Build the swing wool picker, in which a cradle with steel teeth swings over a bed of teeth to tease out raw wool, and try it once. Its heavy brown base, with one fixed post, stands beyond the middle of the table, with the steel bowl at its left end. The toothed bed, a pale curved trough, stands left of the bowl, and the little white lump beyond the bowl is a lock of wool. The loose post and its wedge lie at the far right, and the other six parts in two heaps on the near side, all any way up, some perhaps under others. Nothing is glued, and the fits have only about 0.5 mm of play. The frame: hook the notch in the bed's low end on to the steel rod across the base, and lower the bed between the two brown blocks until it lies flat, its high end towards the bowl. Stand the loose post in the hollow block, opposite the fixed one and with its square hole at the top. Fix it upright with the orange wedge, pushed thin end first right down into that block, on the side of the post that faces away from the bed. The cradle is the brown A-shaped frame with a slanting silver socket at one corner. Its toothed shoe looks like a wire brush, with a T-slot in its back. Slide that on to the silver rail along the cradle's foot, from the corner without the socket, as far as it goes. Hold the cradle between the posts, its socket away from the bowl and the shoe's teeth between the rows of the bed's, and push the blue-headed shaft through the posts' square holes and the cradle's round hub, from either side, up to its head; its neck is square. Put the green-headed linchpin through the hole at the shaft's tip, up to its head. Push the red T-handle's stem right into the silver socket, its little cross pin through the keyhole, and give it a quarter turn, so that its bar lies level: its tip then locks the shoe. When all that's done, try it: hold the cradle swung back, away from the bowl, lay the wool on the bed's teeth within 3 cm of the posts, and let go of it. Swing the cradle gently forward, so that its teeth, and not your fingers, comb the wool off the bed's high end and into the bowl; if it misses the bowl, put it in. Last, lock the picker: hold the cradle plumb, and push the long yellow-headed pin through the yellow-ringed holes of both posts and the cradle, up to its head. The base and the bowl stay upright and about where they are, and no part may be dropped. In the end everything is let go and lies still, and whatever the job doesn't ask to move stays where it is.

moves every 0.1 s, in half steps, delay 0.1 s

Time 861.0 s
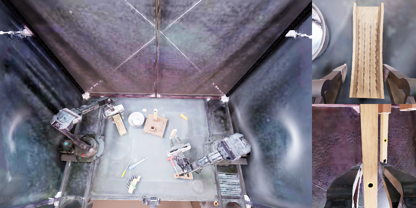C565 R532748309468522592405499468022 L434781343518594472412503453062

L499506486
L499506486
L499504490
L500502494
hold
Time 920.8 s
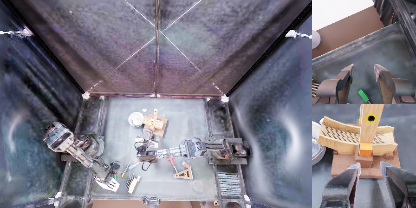C565 R498764317527552582596484479028 L430774227487594468409502541035

R498482498473484477500
R498478500473482477516
R498472500473482479516
R500470500473480481510
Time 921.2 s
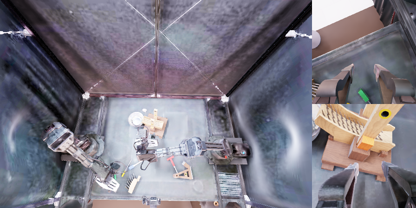C565 R499765316529560575591459497043 L430774227487594468409502541035

R500470498473480481500
R500472498473480481500
R500474496473478483500
R500474496473478483500
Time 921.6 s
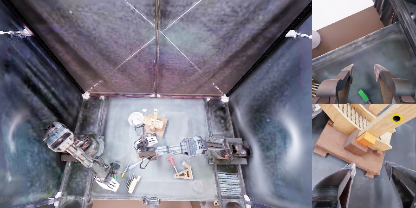C565 R501764315530566569583447515044 L430774227487594468409502541035

R502474496473478483500
R504478498473478483500
R504478498473476483500
R504476496473474483500
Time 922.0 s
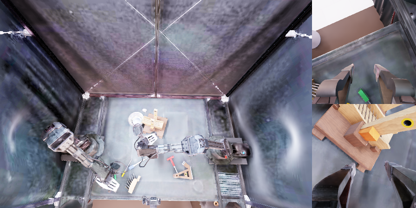C565 R502763313530573562570439537044 L430774227487594468409502541035

R506478494473474483500
R506482494473476483500
R508484496473474483500
R508482494473474485500
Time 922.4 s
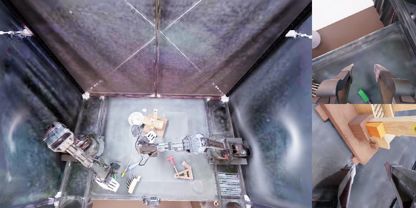C565 R504763312532578554549438561044 L430774227487594468409502541035

R508480494473474485500
R508484494475472485500
R510486493473472485500
R512486491473472485500
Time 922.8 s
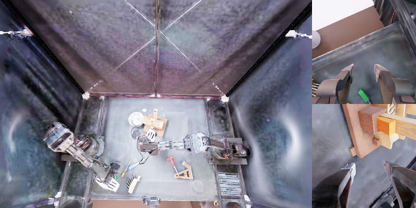C565 R506763310533582546528444578044 L430774227487594468409502541035

R510486493473472487500
R510486491473472489500
R510488491473472489500
R509486489473472489500
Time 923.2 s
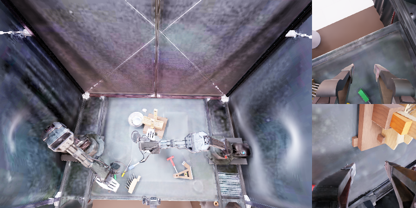C565 R508763308535585539506456590044 L430774227487594468409502541035

R510486491471470489500
R510488491473472489500
R510490491474474491500
R506490494480482495500
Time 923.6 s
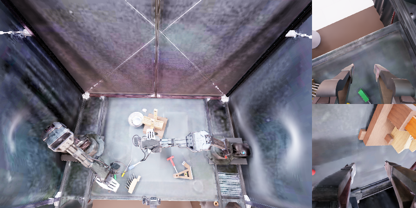C565 R510764306537587532486471595044 L430774227487594468409502541035

R506486494482482497500
R508488492480478495500
R508488494482482497500
R502488496488492501500
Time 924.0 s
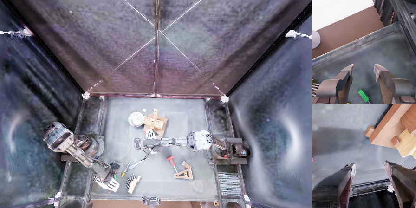C565 R512764305538588528473482595044 L430774227487594468409502541035

R498488502494498504500
R496486502
R496486502
R496486500
